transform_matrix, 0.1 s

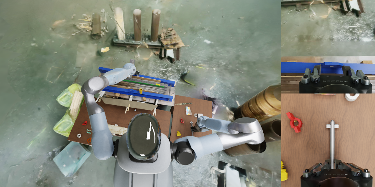R 234 -442 433, 0 0 -100, -4 -100 0, 11. L 719 97 638, 48 -10 -87, -21 -98 0, 52. Camera -101 0 1794, 46 3 -88, 4 -100 -2
right matrix: 0.999 -0.043 -0.002 0.234 -0.043 -0.999 -0.003 -0.442 -0.002 0.003 -1.000 0.433; gripper: 0.011
left matrix: 0.853 -0.206 0.479 0.719 -0.180 -0.979 -0.100 0.097 0.489 -0.001 -0.872 0.638; gripper: 0.052

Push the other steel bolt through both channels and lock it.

right matrix: 0.999 -0.043 -0.001 0.234 -0.043 -0.999 -0.002 -0.442 -0.001 0.003 -1.000 0.433; gripper: 0.000
left matrix: 0.853 -0.200 0.482 0.717 -0.175 -0.980 -0.098 0.096 0.491 -0.001 -0.871 0.640; gripper: 0.011
